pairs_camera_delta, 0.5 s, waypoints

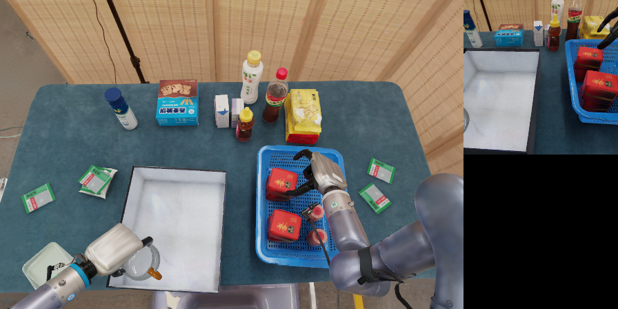R 162 55 705, -76 6 65, 27 -87 41, 90, tips -25 73 132, -35 148 135, -34 80 85, -48 80 71, -62 79 58. L -245 261 678, 10 53 84, 67 -66 34, 73, tips -6 79 132, 8 140 143, 19 78 94, 34 77 79, 51 79 68. Camera 831, 2 -42 -91

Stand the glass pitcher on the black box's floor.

R: position x=+8 y=+6 z=+13 rotation rx=+0.0 ry=+0.1 rz=+0.1 grip=+6 thumb thumb_x=+0 thumb_y=+0 thumb_z=+0 index index_x=+0 index_y=+0 index_z=+0 | L: position x=-2 y=+9 z=+14 rotation rx=+0.0 ry=+0.2 rz=-0.3 grip=-45 thumb thumb_x=+0 thumb_y=+0 thumb_z=+0 index index_x=+0 index_y=+0 index_z=+0
